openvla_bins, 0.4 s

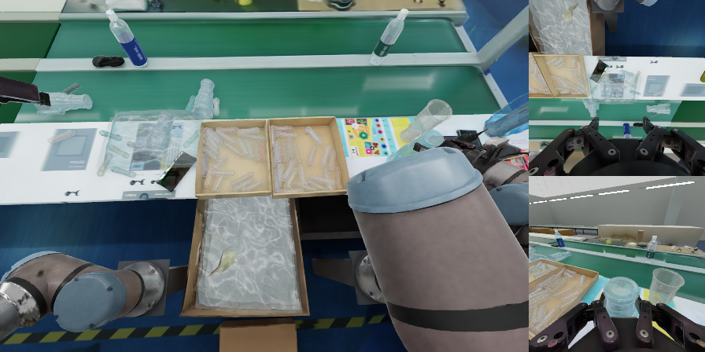R 499 -101 651, -36 -55 75, 92 -37 16, 57. L -460 -144 401, -4 -14 99, -100 4 -3, 88. Camera 755, 2 -36 -93

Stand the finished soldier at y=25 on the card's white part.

128 128 128 127 129 127 51 128 128 128 128 128 128 255
